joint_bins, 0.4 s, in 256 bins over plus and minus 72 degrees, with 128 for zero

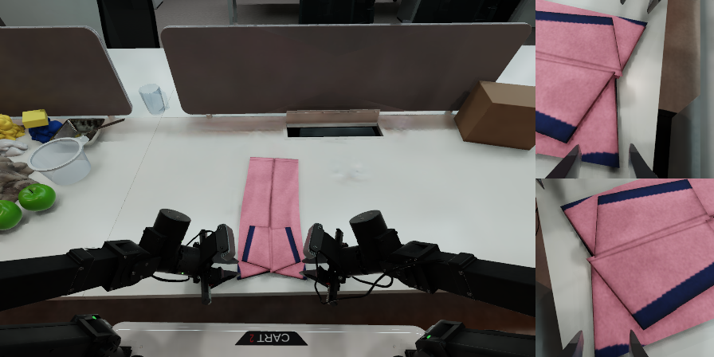R joints 30 70 21 -1 -32 -29, 183 -88 43, 16 73 -66, 95 -29 -9, 29. L joints -31 70 20 2 36 31, 178 79 47, 12 -77 -62, -97 -23 10, 29. Camera -50 0 621, 66 1 -75, 1 -100 0

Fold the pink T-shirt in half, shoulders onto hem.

128 129 128 129 128 128 82 128 128 128 128 128 128 83
